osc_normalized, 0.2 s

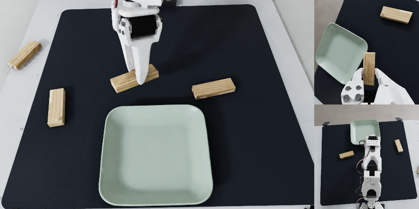R 269 23 61, 37 2 -93, -73 -61 -31, 21. Camera 495 96 327, -55 -12 -83, -17 99 -3

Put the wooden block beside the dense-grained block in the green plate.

[0.138, 0.068, -0.002, 0.099, -0.126, -0.138, 0.82]
